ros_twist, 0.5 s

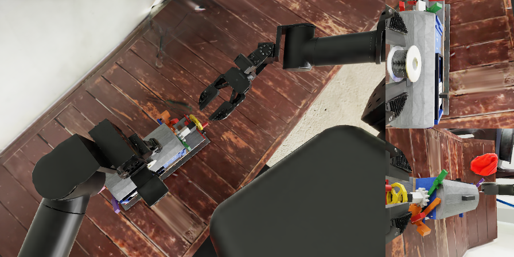R 320 -184 190, 13 89 -45, 99 -14 1, 34. L 350 61 253, 0 -4 -100, 16 99 -4, 54. Camera 180 48 953, 18 -20 -96, -75 -66 0

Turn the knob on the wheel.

right_twist: {linear: {x: -0.012, y: -0.021, z: -0.086}, angular: {x: -0.07, y: 0.03, z: -0.02}}
right_gripper: {position: 0.034}
left_twist: {linear: {x: -0.007, y: 0.016, z: -0.007}, angular: {x: 0.07, y: 0.01, z: 0.02}}
left_gripper: {position: 0.014}
